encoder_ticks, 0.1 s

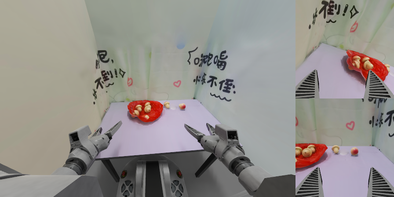R joints -143 4 9 -167 4 -24 8, 217 -255 177, 93 2 -36, 2 -100 2, 119. L joints 142 -17 -9 -168 -18 31 -12, 214 248 178, 93 -3 -35, 9 -94 32, 119. Base. Camera -116 28 583, 84 1 -55, 0 -100 -1
424,2091,2148,153,2088,1770,2137,119,3659,1856,1943,137,1846,2399,1911,119,0,0,2048

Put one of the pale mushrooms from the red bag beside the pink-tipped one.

425,2091,2148,153,2088,1770,2137,119,3659,1856,1943,137,1846,2400,1911,119,9,3,2048
